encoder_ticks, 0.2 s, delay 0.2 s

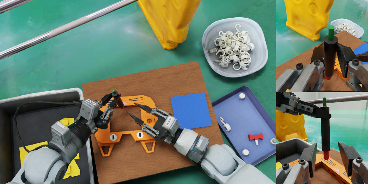R joints -78 68 3 88 11 28 -19, 402 11 264, 70 71 0, 71 -70 2, 36. L joints 66 -41 6 -105 -44 2 11, 445 56 305, 63 -71 -31, -70 -69 17, 18. Camera 114 61 1193, 35 -8 -94, -21 -98 0
1164,2823,2087,3046,2175,2362,1836,36,2794,1587,2116,849,1553,2072,2168,18

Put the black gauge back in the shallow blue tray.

1199,2858,2073,3029,2154,2333,1850,36,2794,1587,2116,849,1553,2072,2168,4
